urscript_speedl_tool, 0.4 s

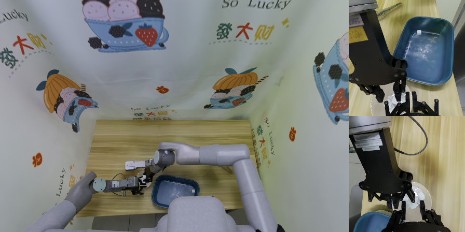R -180 1162 258, -46 88 -13, -12 9 99, 28. L -187 1173 216, 75 65 13, 11 7 -99, 5. Camera 1272, -2 88 47, 100 2 0

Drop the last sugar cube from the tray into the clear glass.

speedl(in_tool([0.009, -0.002, -0.059, 0.00, -0.01, 0.00]), a=5) # right
rq_move(153) # right
speedl(in_tool([0.000, 0.000, 0.000, 0.00, 0.00, 0.00]), a=5) # left
rq_move(255) # left
